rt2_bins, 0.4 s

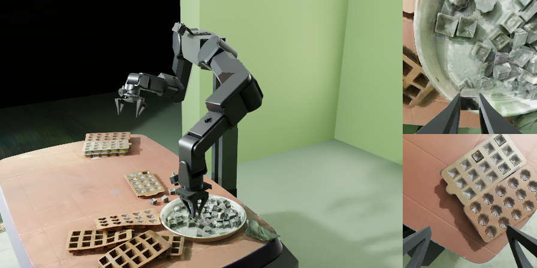R 408 -204 151, 32 33 -89, 71 -70 0, 99. L 356 650 74, -4 2 -100, -92 -40 3, 22. Base. Camera 750 1871 810, -30 -89 -34, -95 32 0

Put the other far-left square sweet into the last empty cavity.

0 128 128 128 128 128 128 2 143 56 148 130 125 117 214 128 128 128
